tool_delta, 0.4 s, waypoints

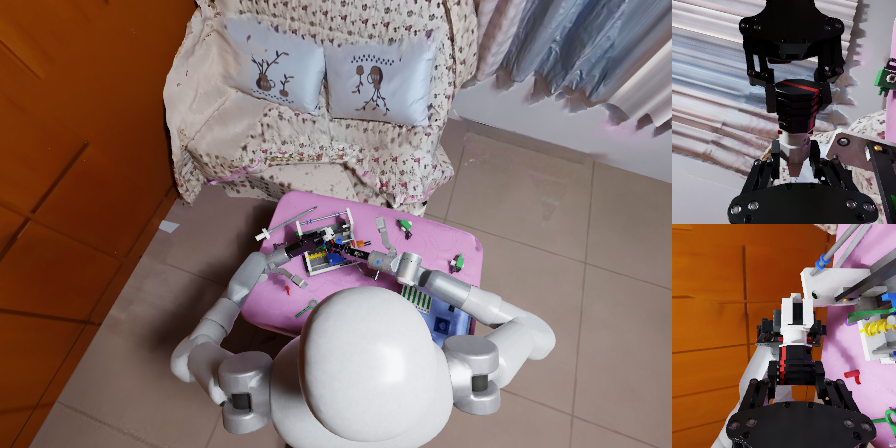R -24 1036 332, -87 34 36, 34 94 -7, 35. L -59 1051 380, 90 -21 38, 26 96 -10, 28. Camera 1262, -1 93 37, 100 2 0

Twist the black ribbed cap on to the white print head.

R509499509500500500465 L500500500500500500472
